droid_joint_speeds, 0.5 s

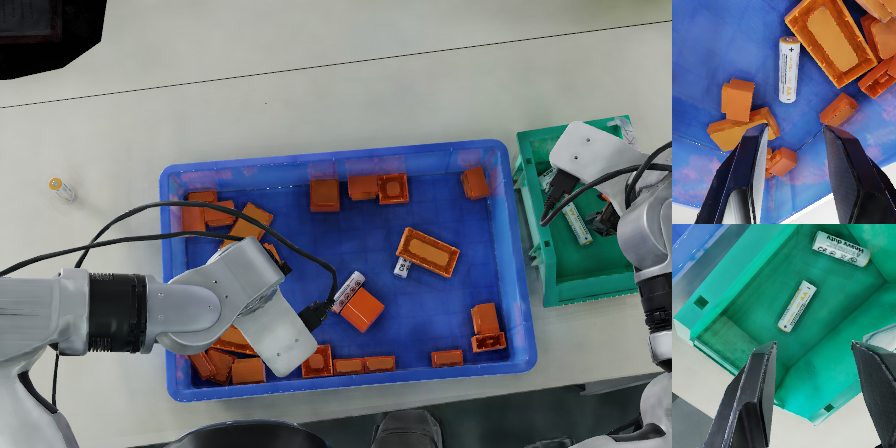R joints -59 -83 47 16 13 42 75, 290 -333 98, 18 6 -98, 77 -63 11, 40. L joints -104 39 -96 -24 -3 37 -74, 240 39 75, 14 11 -98, -55 84 1, 30. Camera 75 -42 932, 26 -2 -97, -9 -100 0

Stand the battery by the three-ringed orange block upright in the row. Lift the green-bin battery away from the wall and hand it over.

[-0.06, 0.20, 0.09, 0.37, -0.16, -0.52, 0.08, 0.50, 0.16, -0.17, -0.14, 0.19, 0.11, -0.05, 0.14, 0.71]
